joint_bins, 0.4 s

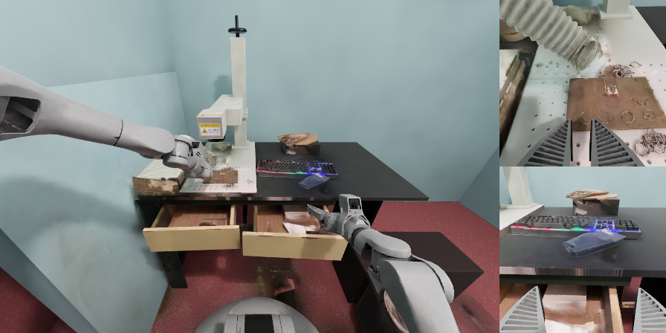R joints -92 -2 6 -137 2 -49 5, 423 -270 9, 91 0 -41, 0 -100 0, 119. L joints -43 44 141 -98 -132 3 33, 584 229 49, 70 -1 -72, -3 -100 -1, 24. Base. Camera -121 26 510, 87 0 -50, 0 -100 0

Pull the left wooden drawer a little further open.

128 128 128 128 128 128 128 252 119 135 131 118 123 136 132 105 128 128 128
